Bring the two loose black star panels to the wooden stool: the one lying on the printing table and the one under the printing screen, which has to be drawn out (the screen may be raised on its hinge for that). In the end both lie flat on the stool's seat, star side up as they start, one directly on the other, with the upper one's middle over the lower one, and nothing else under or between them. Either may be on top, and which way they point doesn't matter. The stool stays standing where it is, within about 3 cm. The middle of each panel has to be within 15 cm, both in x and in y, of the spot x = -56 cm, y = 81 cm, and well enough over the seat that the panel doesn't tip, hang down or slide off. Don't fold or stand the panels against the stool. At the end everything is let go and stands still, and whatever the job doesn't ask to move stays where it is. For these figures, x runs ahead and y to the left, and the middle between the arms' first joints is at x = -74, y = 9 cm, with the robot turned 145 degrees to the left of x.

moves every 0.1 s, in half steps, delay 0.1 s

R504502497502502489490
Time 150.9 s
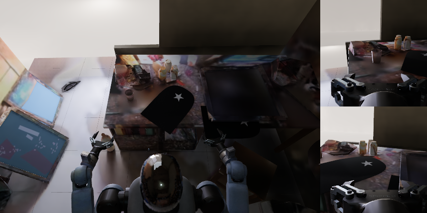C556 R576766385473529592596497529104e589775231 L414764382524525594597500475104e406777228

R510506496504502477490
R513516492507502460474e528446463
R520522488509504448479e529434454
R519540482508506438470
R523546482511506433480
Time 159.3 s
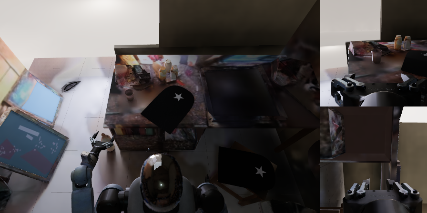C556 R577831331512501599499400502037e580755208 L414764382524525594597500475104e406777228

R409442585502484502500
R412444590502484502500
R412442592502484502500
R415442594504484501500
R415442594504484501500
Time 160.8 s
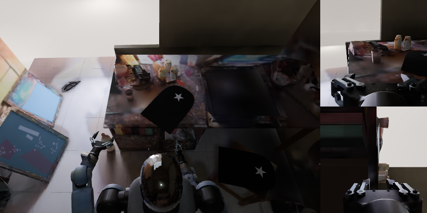C556 R523801387478501597500400501037e586782238 L414764382524525594597500475104e406777228

hold
hold
R494498523500498500500
R489498544
R487496565500498500495
R482500574500498500495
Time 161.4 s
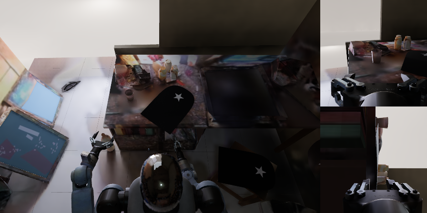C556 R522800392477500597500400500037e585785242 L414764382524525594597500475104e406777228

R486498563502500502493
R489502544500500502495
R493506519498500500468
R499502506500500500470
R500504500500500500482
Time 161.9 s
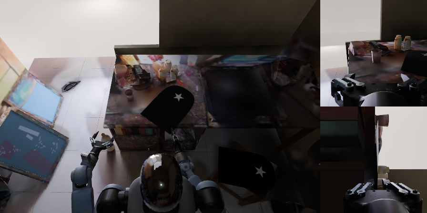C556 R519800405476500597500400500011e581791253 L414764382524525594597500475104e406777228

hold
hold
hold
R509480492
R518462485
R527446477
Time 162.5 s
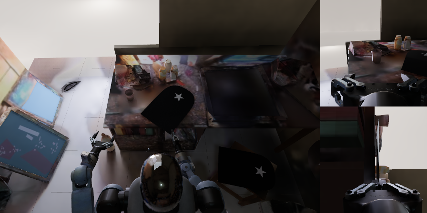C556 R520798404476500597500400500002e582791252 L414764382524525594597500475104e406777228

R530438475
R525448479
R518458485
R509482490
R506492497
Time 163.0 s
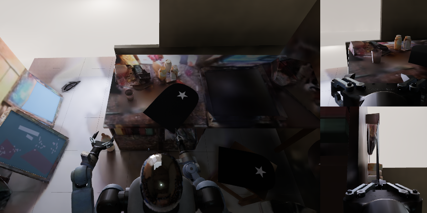C556 R525788400476500597500400500002e587786247 L414764382524525594597500475104e406777228

hold
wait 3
R518502485500502500499
R534502472500506500499
R558502449498512498499
R578498432498514500499
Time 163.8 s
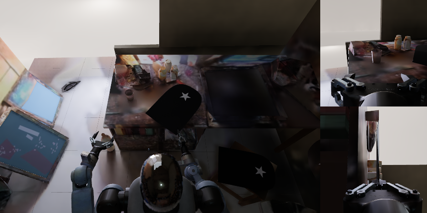C556 R529787397478500598500400500003e589783244 L414764382524525594597500475104e406777228

R592500419500516500499
R599502416500518498499
R601504412498518498499
R601502412498516500499
R601504412498518500499
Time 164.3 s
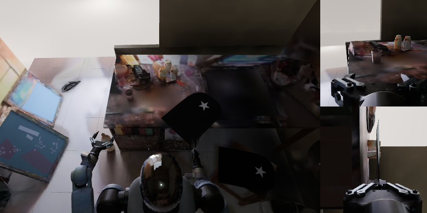C556 R552786377493500600500400500003e593763222 L414764382524525594597500475104e406777228

R601504412498518498499
R601504412498518498499
R603504413498518498499
R602506411498518498499
R602508411498518498499e476416468
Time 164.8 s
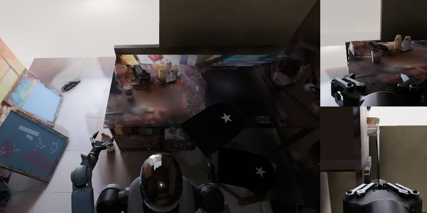C556 R580786353510500599501400500003e588737204 L414764382524525594597500475104e406777228

R604508411498518498499e477424473
R602510411498518498499
R604520409498518498499
R602528411498518498499
R599550416498518498499
